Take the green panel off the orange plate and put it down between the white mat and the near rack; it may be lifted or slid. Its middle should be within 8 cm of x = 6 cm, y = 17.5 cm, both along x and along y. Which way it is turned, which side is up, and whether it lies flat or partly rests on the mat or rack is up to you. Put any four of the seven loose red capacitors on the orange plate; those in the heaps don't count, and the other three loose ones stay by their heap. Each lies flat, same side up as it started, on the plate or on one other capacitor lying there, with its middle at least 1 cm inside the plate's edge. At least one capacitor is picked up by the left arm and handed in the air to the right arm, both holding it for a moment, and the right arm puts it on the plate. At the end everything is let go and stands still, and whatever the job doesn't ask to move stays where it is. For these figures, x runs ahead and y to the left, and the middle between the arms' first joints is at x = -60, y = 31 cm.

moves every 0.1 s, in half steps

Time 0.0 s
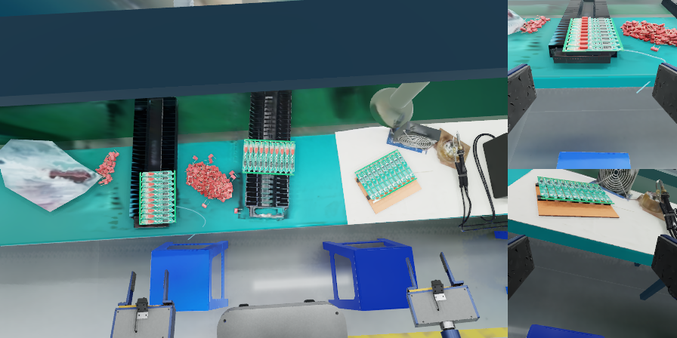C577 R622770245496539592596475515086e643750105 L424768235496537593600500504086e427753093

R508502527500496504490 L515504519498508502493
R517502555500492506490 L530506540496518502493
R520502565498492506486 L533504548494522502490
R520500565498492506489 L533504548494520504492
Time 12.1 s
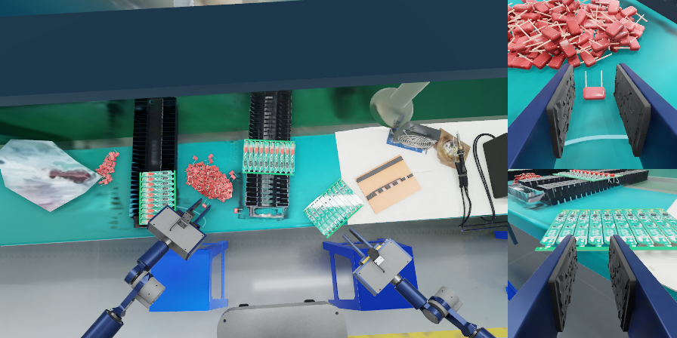C577 R571785263436525572575500567022e674735169 L459788287550556566580500440028e386737172

R500506500
hold
hold
hold
hold
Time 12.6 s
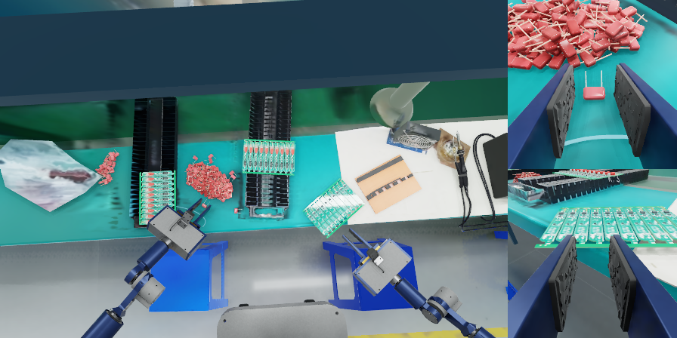C577 R571786263436525572575500567022e674736169 L459788287550556566580500440028e386737172

R489502513502502500500 L500500500500502500473
R479506525 L500502500500502500473
R477504525500504502500 L500500502500500500487
R479502523e474524504 L500500500500500500487
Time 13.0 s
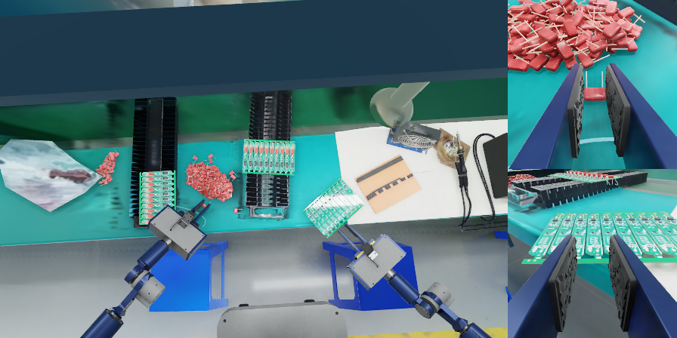C577 R567786268437524574576500565022e667741169 L460788287551556565579500439015e386736173

R470502526500512500500 L500500500500500500487
R466500532500524500500
R464500530498530504500
R466504532498530502500
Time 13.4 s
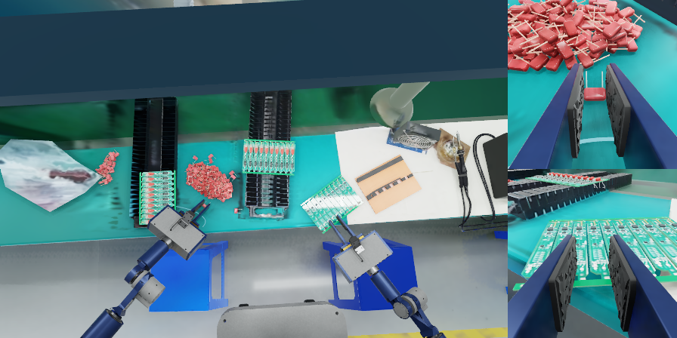C577 R560786275450524583586498552022e643759154 L460788287551556565579500439015e386736173

R468502536498530502500
R470502538498530502500
R479500521500518504500
R485500519500514502500
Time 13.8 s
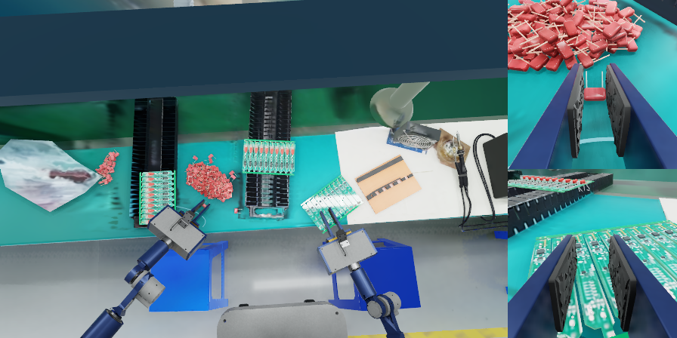C577 R555786281465524590593499536022e613764146 L460788287551556565579500439015e386736173

R486502527500518500500
R482500527500518502500
R489500515500510500500
R493500512500508500500
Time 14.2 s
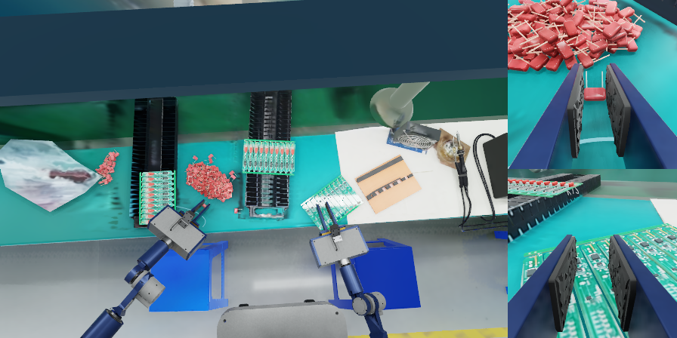C577 R552786286474524594596499527022e599762146 L460788287551556565579500439015e386736173

R495500514500510500500
R493500514500510502500
R493500512498508502500
R495500510498506500500
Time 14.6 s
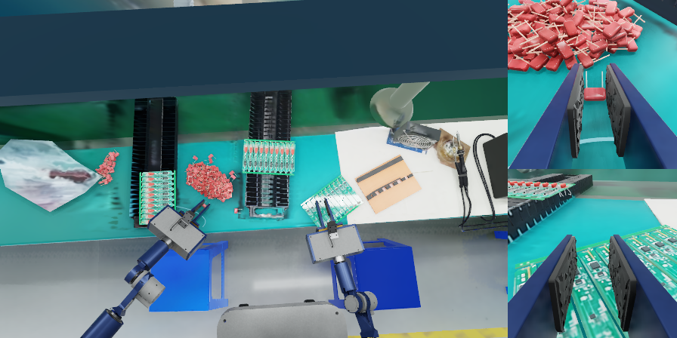C577 R551786288480524595598500521022e591759146 L460788287551556565579500439015e386736173

R496500508500506500500
R496500508
R495500510500506500500
R498502506
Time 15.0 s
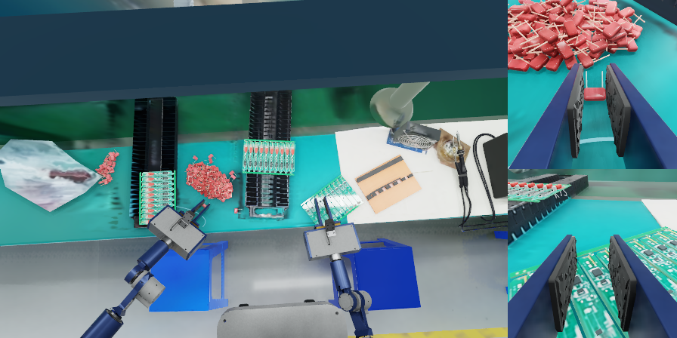C577 R550786290484524596599500517022e587758147 L460788287551556565579500439015e386736173

hold
hold
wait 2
R502482498
R504462496500496500500
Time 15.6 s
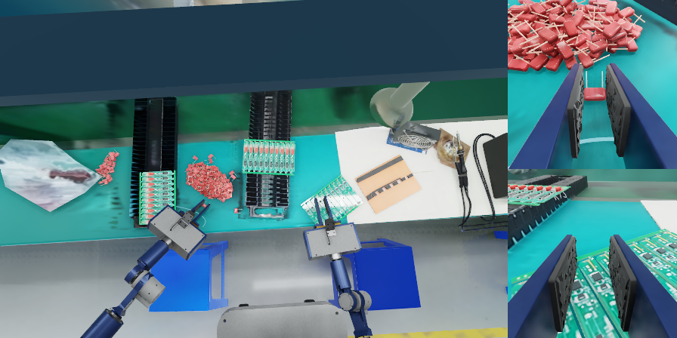C577 R551783290483524596599500517022e588758147 L460788287551556565579500439015e386736173

R521472479500484500500
R536492460500474500500
R545502455500470498500
R543500454500470498500
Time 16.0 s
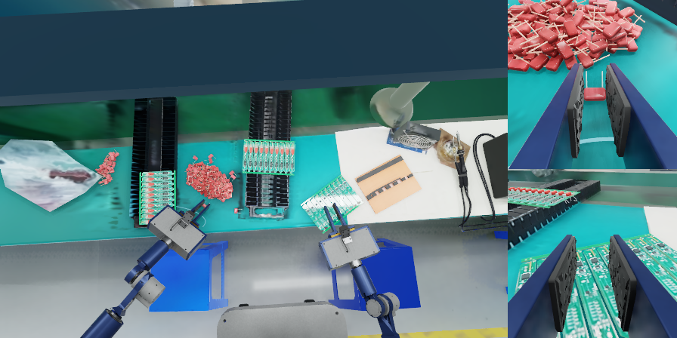C577 R558781282467524591594500534022e609763144 L460788287551556565579500439015e386736173

R543502454500470498500
R540502458500470498500
R528502474500482498500
R525500479500486498495
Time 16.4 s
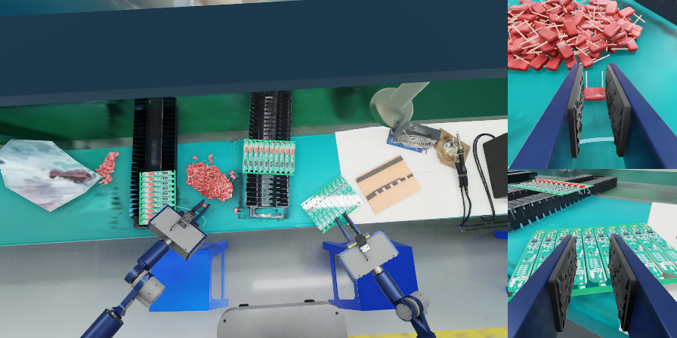C577 R565782274452525584587500550021e641760148 L460788287551556565579500439015e386736173

R521502477500484500495
R523504479500484498500
R519502481500488498500
R513500491502494500500
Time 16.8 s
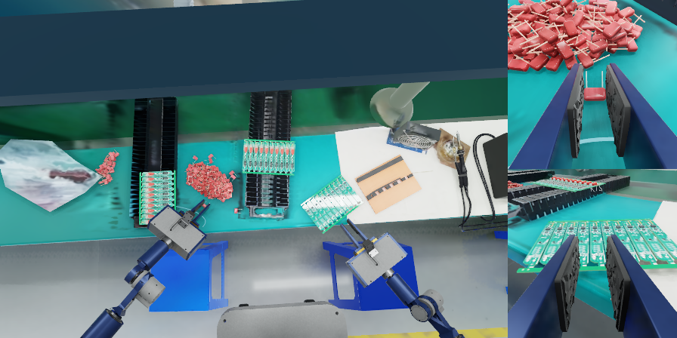C577 R569782270444525579582500558018e660751157 L460788287551556565579500439015e386736173

R504508498e532472532
R502512500500498500500
R502512500
R502508500500498498500
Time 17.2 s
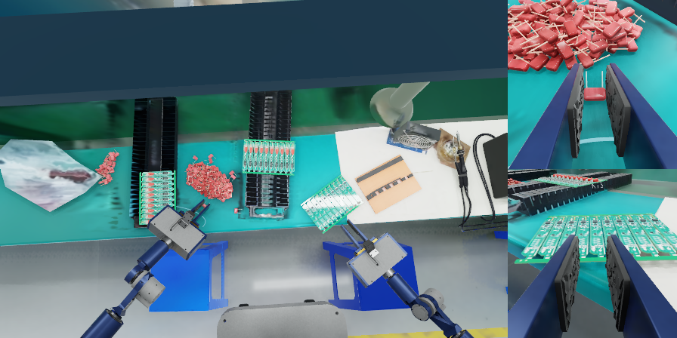C577 R569784270443524578581500559018e665746163 L460788287551556566579500439015e386736173

R500508500
R500508500
R500510500500498500500
R500506500e511484521
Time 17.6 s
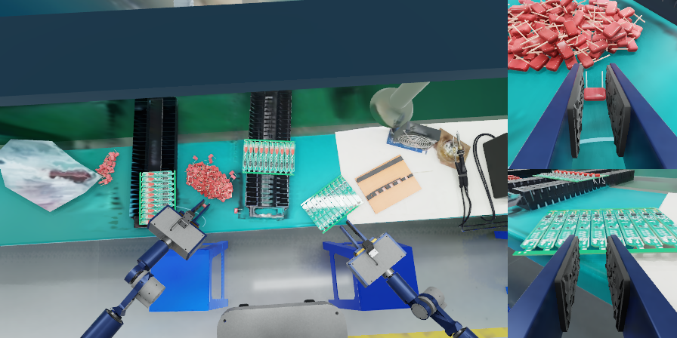C577 R569786270442525578580500560018e666744166 L460788287551556566579500439015e386736173

hold
hold
hold
hold
R492504508
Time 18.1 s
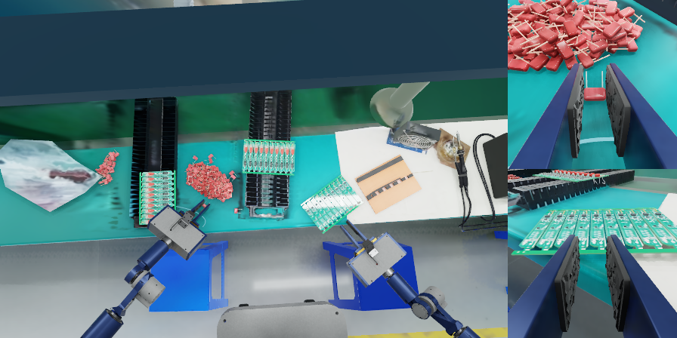C577 R569787271442525578580500560018e666744167 L460788287551556566579500439015e386736173

R483510513
R483508515500502500500
R487504515
R489504513500506502500
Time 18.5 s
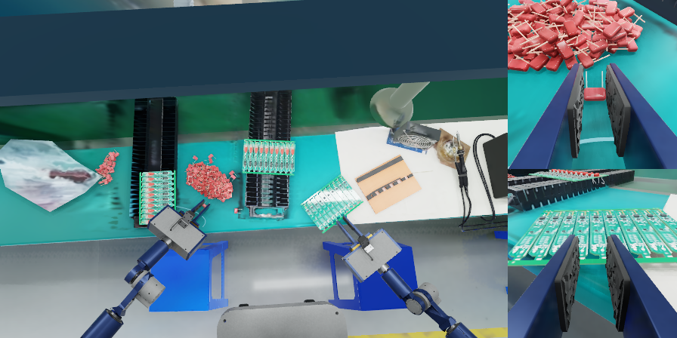C577 R566787274443524579581499559018e662747167 L460788287551556566579500439015e386736173

R487506511500510500500
R485506511500510500500
R485506511500510502500e432546456
R483504519500516502500
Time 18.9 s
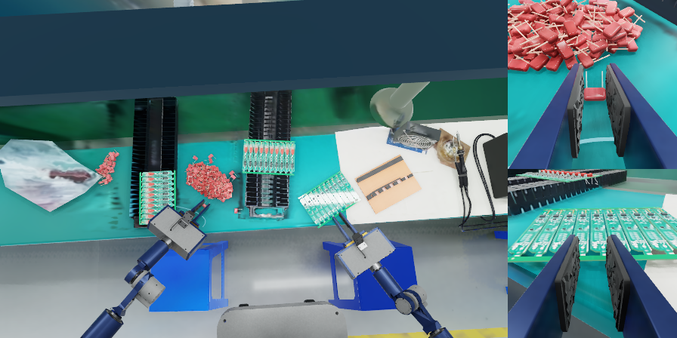C577 R563788277450524583585499552018e647756158 L460788287551556566579500439015e386736173

R479504525500520500500
R474502527498522502500
R474500531498522502500e352522463
R485500517498512502500
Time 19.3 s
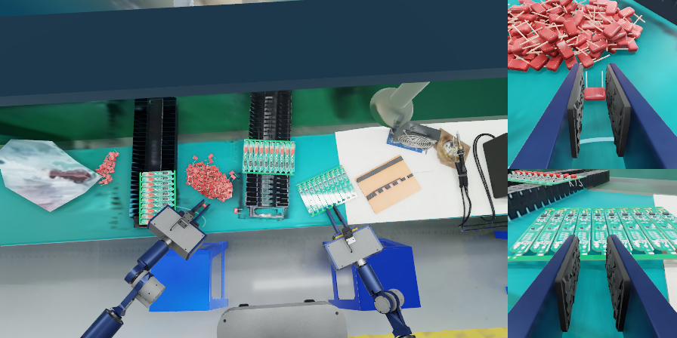C577 R559788283462524589592499539018e620764149 L460788287551556566579500439015e386736173

R487500515500510502500
R489500521500514500500
R487500519500514500500
R491500510500508502500
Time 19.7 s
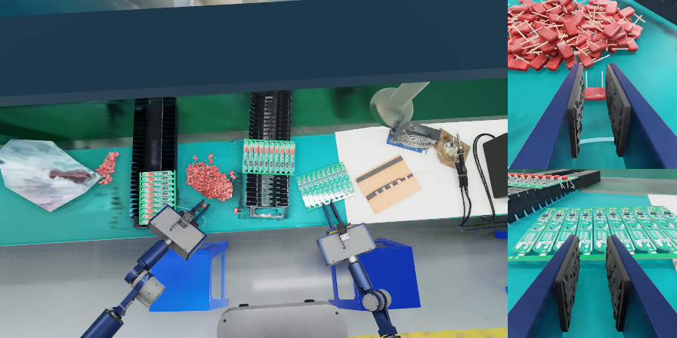C577 R557788286470524592595500531018e608763148 L460788287551556566579500439015e386736173

R493500510500506502500
R495498512500506500500
R495500512500506500500
R493500510500506500500
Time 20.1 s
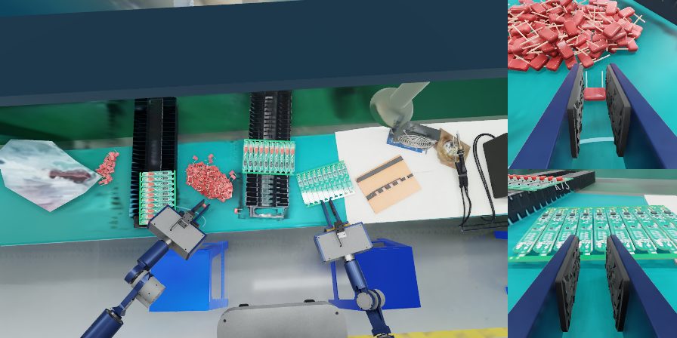C577 R556788288474524594596500527018e602763149 L460788287551556566579500439015e386736173

R496500508
R496500508500504500500
R496500508500506500500
R496502506
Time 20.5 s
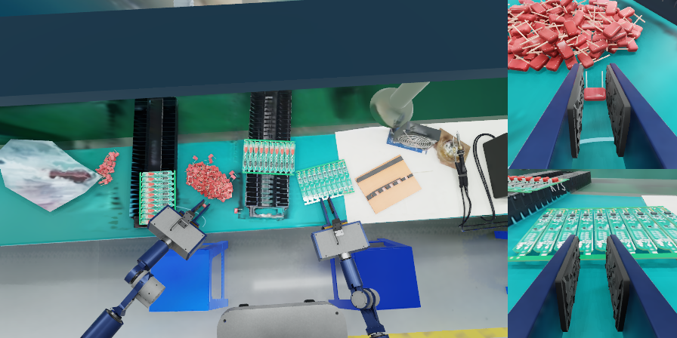C577 R555788290477524594597500524018e598762149 L460788287551556566579500439015e386736173

hold
hold
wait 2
R500484494 L500480500502502502490
R503470488 L500458500
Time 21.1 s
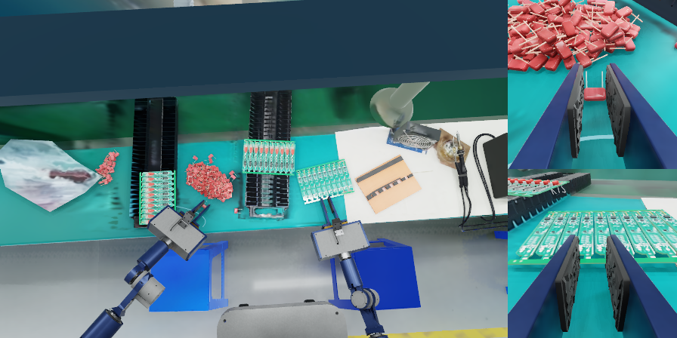C577 R555786290477524594597500524018e597761148 L460787286551557565579500438015e385735173

R501466488500492496500 L506442500504512504490
R501470490500486492500 L510436499508520508490
R500478494501480488500 L530452500509522511490
R498486494501474484500 L554472497509524511490
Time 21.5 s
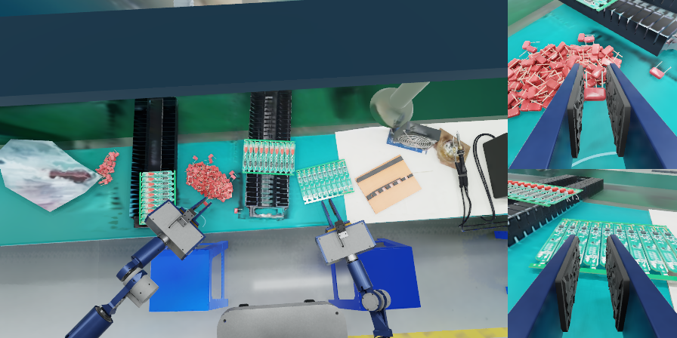C577 R554782287467526591593493535018e598762147 L464775286556556561569509428015e382727178

R498488496501472484500 L568484496510522509490
R498488498501474484500 L568492498508520508490e537518524
R498490498501474484500 L570496496508520508490e543524523
R498490498503472484500 L570496496508518506490
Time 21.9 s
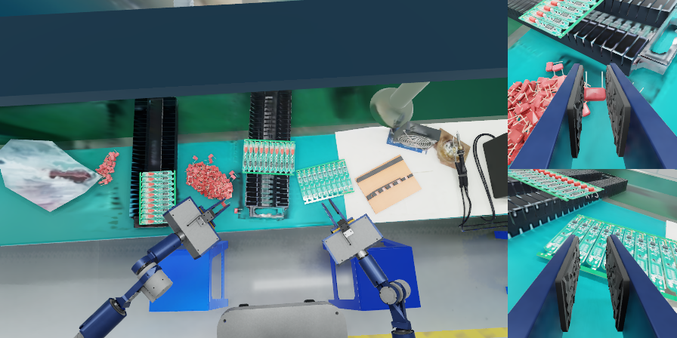C577 R554780286454530583583483553018e612763153 L478774286561556555557518420015e389729184

R498490498503472484500 L570498496508518508490
R500490498501472484500 L568498496508520508490
R498492498501474484500 L570496496508520508490e551518523
R498492500501474482500 L568496496508520508490e557524519
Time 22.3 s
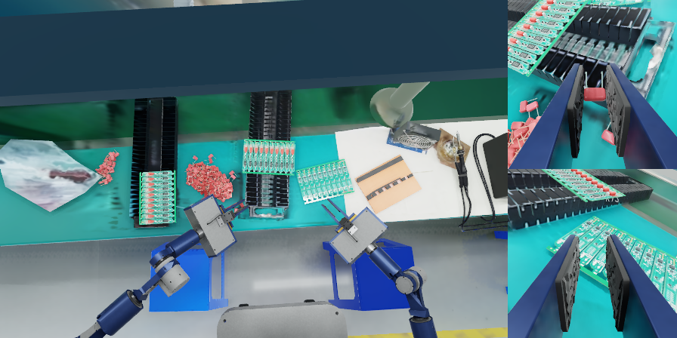C577 R554778286442536573568473568018e626762163 L493774285565558549543526413015e397730190

R498492498501472484500 L572496494508520506490
R500490498503472484500 L570496496508518508490
R500492498501474484500 L570494496508518508490
R498490500501474484500 L570496496508520508490e563510520
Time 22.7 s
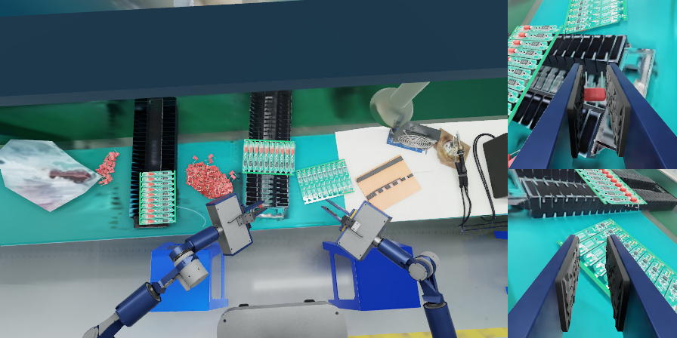C577 R553777285433543560549466580018e635757174 L507774284567560544528534410015e408730196

R498490498501472484500 L568498496508520508490e569514516
R498490498501472484500 L570496494506520508490
R498490498501474484500 L570496496506518508490
R498490498501474486500 L568496496508518506490e565498516
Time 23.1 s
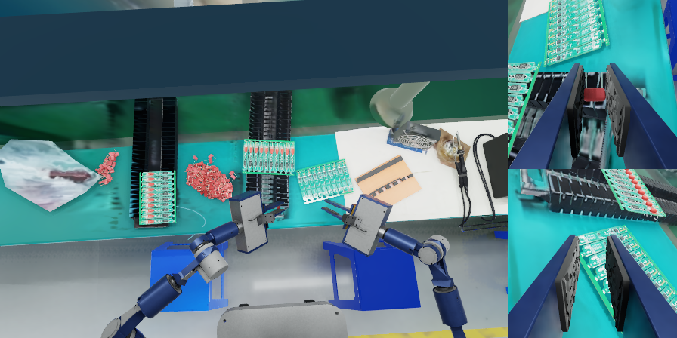C577 R553775284427551546528460588018e639750185 L521774283569562537513540409015e420730200

R498490498501474486504 L564498496506514504490e568506508
R498490498501476486500 L558500497502508502490
R498492500501484490500 L536500500502506502490
R498494500500486492500 L528500502
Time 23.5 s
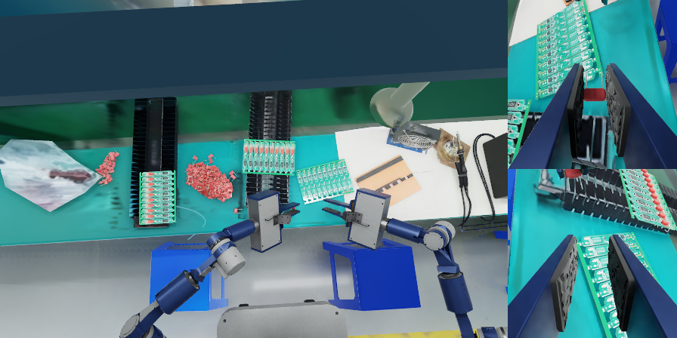C577 R552774284426558535510459590021e640744193 L531774282570563533506541409015e431730202

R496496500501482490500 L530502502e536508496
R496496500502484492500 L530502500e538510494
R496496500502492496500 L518502499
R494500500500496498500 L514502499
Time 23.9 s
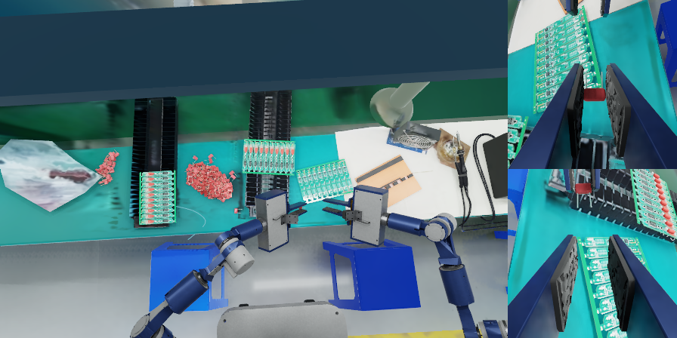C577 R552773284426561529500457590021e639741198 L536774283570563533506542409015e436731201

R492502502500496498500 L514502501
R490502501500496498500 L514502501
R492502502500496498500 L512502501
R494500500 L512500501
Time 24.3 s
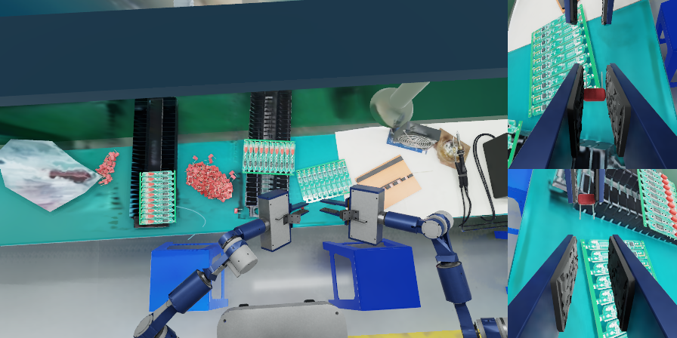C577 R550774284426562527497458591021e637740199 L538775283570563533506541409015e438731201

R494500500500498498500 L510500501e516504495
R494502502 L510500501e518506495
R494502502500496498500 L510502499
R496500500 L506502498
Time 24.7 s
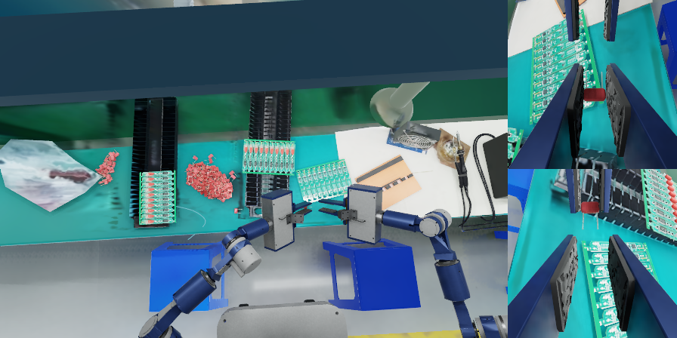C577 R549775284427563525495458591021e636739200 L540775283570563533506542409015e441731201

hold
hold
hold
R482508501
R470514502
